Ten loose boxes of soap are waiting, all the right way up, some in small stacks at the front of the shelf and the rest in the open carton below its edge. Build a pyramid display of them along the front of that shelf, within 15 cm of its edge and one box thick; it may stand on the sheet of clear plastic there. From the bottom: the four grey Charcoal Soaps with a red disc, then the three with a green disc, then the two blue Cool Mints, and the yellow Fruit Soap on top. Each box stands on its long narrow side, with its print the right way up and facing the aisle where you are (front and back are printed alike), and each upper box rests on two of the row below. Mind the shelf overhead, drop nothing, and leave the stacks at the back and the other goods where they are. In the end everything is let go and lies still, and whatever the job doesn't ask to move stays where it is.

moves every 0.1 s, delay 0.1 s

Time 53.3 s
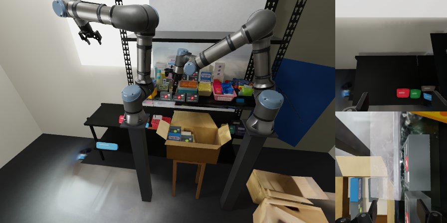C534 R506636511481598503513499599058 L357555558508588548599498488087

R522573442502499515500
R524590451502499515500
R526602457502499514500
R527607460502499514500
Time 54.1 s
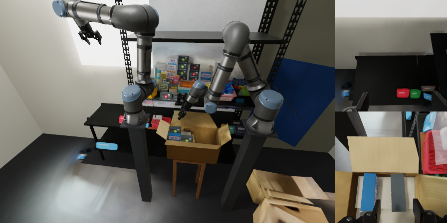C534 R517679489458590506511499599050 L357555558508588548599498488087

R513550511500498508500
R507534514500498505500
R501521510500499503500
R497513507
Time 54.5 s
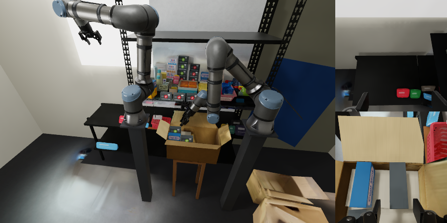C534 R521693490451587505510500600050 L357555558508588547599498488087

R497507504
R497504502
R498502501
R498501501
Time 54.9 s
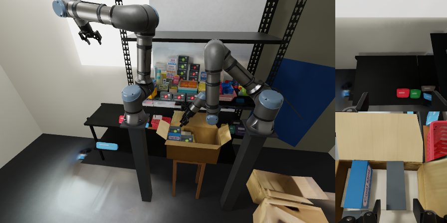C534 R520696491451587505509500600050 L357555558508588547599498488087

hold
hold
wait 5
R491517500
R482534501
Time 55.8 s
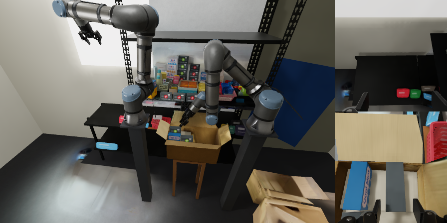C534 R520696492450587505509500600050 L357555558508588547599498488087

R476543502
R474546502
R478538502
R483529501
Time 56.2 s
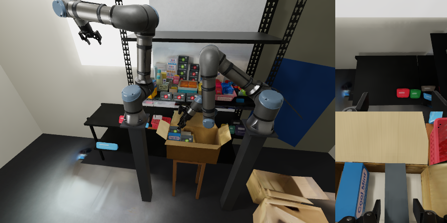C534 R515705492451587505509500600050 L357555558508588547599498488087

R487521501
R490516500
R494510500500500500460
R497505499500500500460
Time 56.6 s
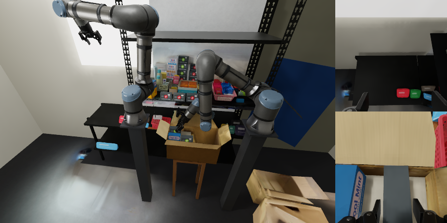C534 R511710492450587505509500600050 L357555558508588547599498488087

R499502499500500500460
R499501499
R499500499500500500460
R500500500500500500464
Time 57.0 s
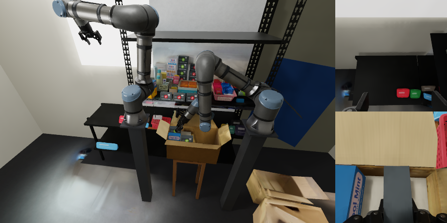C534 R511711492450587505509500600036 L357555558508588547599498488087

R500500500500500500464
R506480494500500500464
R512460489
R513431486
R513408485500499500490
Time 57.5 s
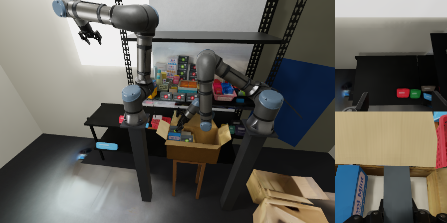C534 R512708491451587504509500600036 L357555558508588547599498488087

R505390488
R498379491500498500490
R492374495
R489373498500498501490
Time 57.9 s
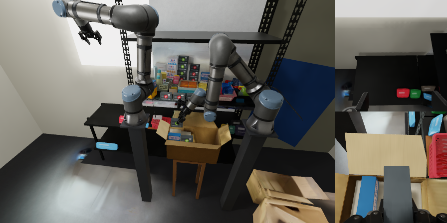C534 R513684488451587504509500600036 L357555558508588547599498488087

R488375508
R488379516
R488386533
R489393548500502500490
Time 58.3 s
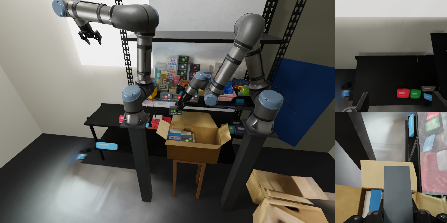C534 R510654489450587503507500600036 L357555558508588547599498488087

R490405567500503500490
R490414582500505500490
R492439584500505500490
R494461583500504500490
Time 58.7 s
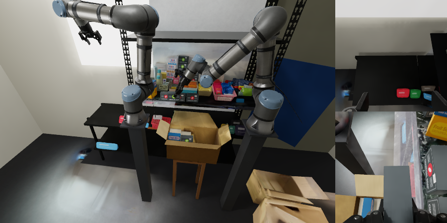C534 R506632504451587504509500600036 L357555558508588547599498488087

R496480565500503500490
R498495549
R499502533
R500504521
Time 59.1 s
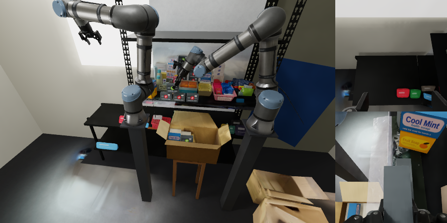C534 R505625520451587506512500599036 L357555558508588547599498488087

R500504513
R500502507
R500501504
R500500502
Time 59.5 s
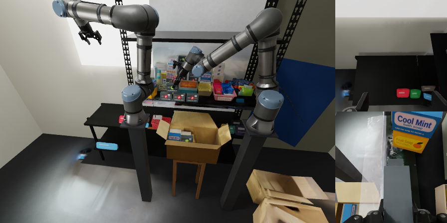C534 R505626524451587506512500599036 L357555558508588547599498488087

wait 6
R500504500
R500508500
R500511500
R501514500
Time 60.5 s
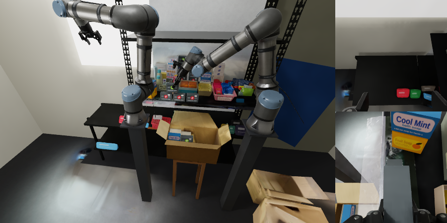C534 R504626524451587506512500599036 L357555558508588547599498488087

R501514500
R501512500
R501509499
R501506499
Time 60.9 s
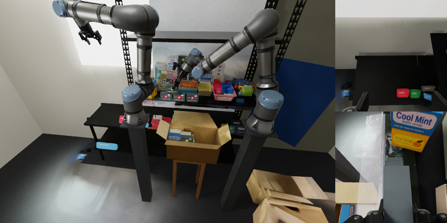C534 R504629524451587506512500599036 L357555558508588547599498488087

R501504499500500499524
R501503499500500499524
R501503499500500499524
R501503499500500499524
